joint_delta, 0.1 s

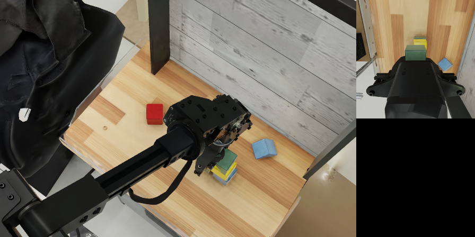R joints -13 4 24 2 62 -104, 278 -64 112, -1 1 -100, 100 0 -1, 29. Camera 86 -132 764, 29 21 -93, 58 -82 0

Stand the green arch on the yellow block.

R496515484499495491471
